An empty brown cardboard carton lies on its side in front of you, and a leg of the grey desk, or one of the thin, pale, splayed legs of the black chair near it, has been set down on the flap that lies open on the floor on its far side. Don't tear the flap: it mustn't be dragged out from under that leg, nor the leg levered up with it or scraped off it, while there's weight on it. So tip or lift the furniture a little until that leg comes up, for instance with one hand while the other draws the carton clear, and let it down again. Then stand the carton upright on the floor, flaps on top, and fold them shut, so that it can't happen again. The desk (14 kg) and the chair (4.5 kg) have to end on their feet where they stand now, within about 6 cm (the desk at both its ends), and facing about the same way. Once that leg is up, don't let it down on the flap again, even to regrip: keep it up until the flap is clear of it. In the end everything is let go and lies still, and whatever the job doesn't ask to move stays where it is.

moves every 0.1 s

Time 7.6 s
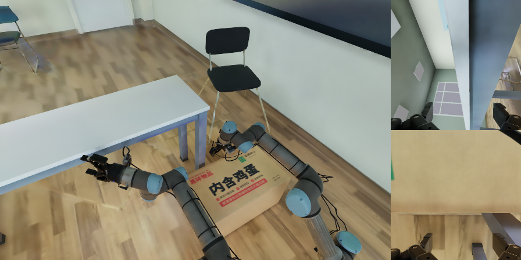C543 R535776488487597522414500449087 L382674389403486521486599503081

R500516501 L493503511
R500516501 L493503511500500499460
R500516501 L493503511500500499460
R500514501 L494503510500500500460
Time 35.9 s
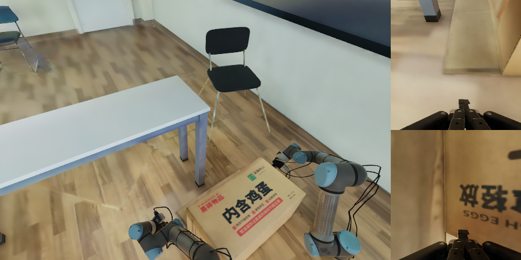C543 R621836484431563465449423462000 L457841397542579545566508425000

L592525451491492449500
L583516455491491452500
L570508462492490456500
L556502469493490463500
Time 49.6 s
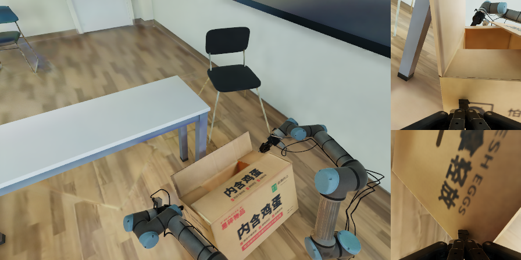C543 R603786493431563465449423462000 L481788399576545547564457437000

R510491481 L514491484
R511492480 L514491483
R511492480 L514491483
R511492480 L515491483
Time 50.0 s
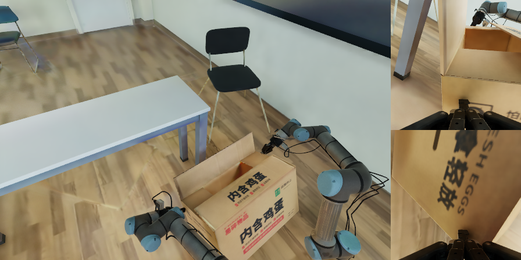C543 R606785489431563466449423462000 L484787395576545547564457437000

R511493480 L515492483
R511493479 L515492483
R512494479 L515492483
R512494479 L515493483
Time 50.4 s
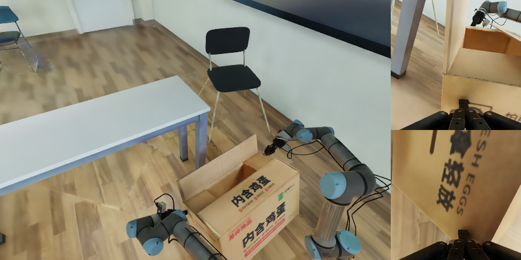C543 R609783485431563466449423462000 L487785391576545547564457437000

R512495479 L515493483
R512495479 L515494483
R512495479 L515494482
R512496479 L515495482
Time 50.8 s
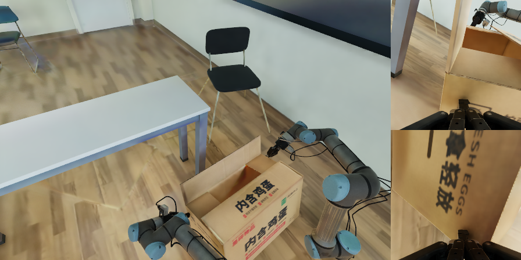C543 R613782481431563466449423462000 L490784386576545547564457436000

R512496479 L515495482
R512497479 L515496482
R512497479 L515496483
R509498483 L512496487
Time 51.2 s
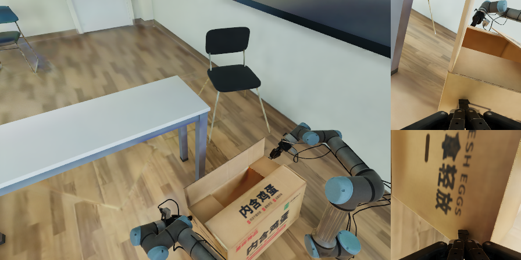C543 R615782477431563466449423462000 L493784382576545547564457436000

R508498484 L511497488
R507499485 L511497488
R507499486 L510498489
R507499486 L510498489
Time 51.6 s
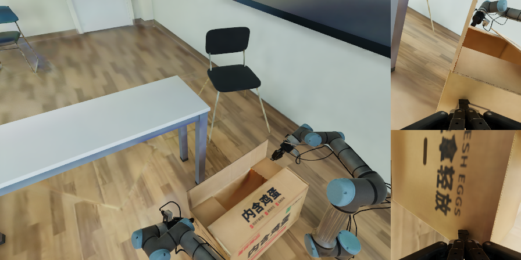C543 R618782474431563466449423461000 L496784379576545547564457436000

R507499486 L510498490
R506499487 L509498491
R505499488 L509498492
R505500489 L508498492
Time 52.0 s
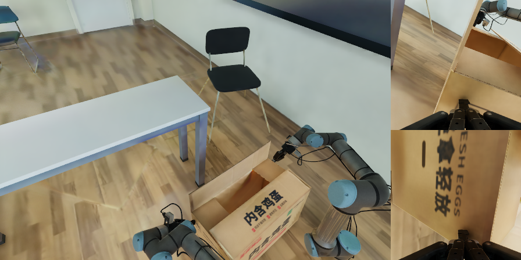C543 R620782471431563466449423462000 L497784377576545547564457436000

R504500489 L508498493
R504500490 L507498494
R504500490 L507498494
R503500491 L506498495
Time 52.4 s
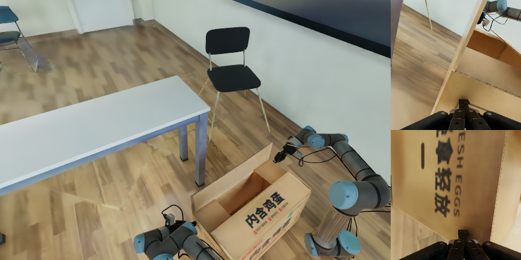C543 R621782469431563466449423461000 L499784375576545547564457436000

R503500492 L506498496
R502500493 L505498497
R502500493 L505498497
R501500493 L505498497
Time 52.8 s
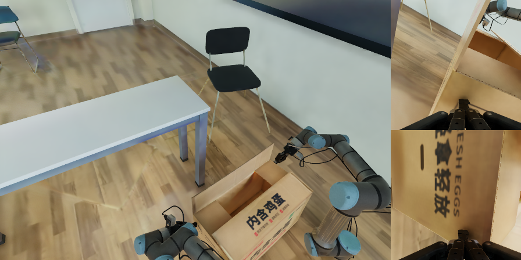C543 R622782468431563466449423462000 L499784374576545547564457436000

R501500494 L505498497
R501500494 L504498497
R501500494 L504498497
R501500493 L504498498
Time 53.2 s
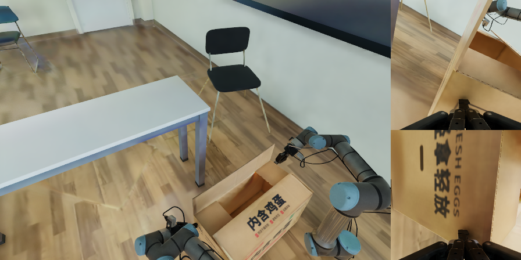C543 R622782467431563466449423462000 L500784373576545547564457436000

R502500494 L504498498
R502500494 L504498498
R501500494 L504498498
R501500494 L505498497
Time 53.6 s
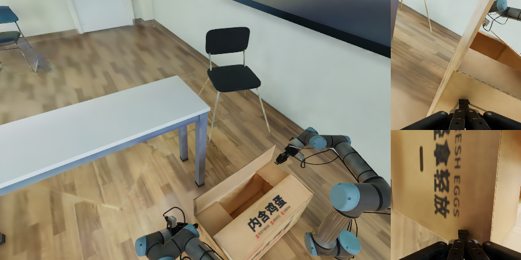C543 R623782467431563466449423461000 L501784372576545547564457436000

R501500494 L504498497
R501499494 L504498498
R500499495 L503498499
R500499496 L503498500
